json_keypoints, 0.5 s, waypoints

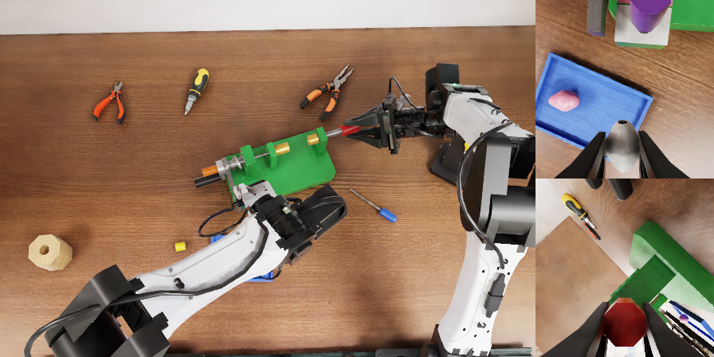R 451 -140 82, 12 91 -40, -68 -22 -70, 22. L 228 43 94, 27 18 -95, 38 -92 -6, 21. Camera 39 34 883, 36 0 -93, -2 -100 -1
{"right": {"points": [436.7, -248.3, 131.0, 465.6, -134.9, 97.2, 436.9, -144.2, 67.7]}, "left": {"points": [196.0, 21.4, 207.8, 235.8, 23.6, 92.7, 220.0, 61.5, 95.4]}}

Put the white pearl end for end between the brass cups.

{"right": {"points": [439.3, -268.0, 127.5, 470.0, -160.2, 82.2, 450.6, -166.7, 62.5]}, "left": {"points": [230.9, 12.2, 240.5, 275.2, 9.2, 128.3, 276.7, 36.3, 131.5]}}
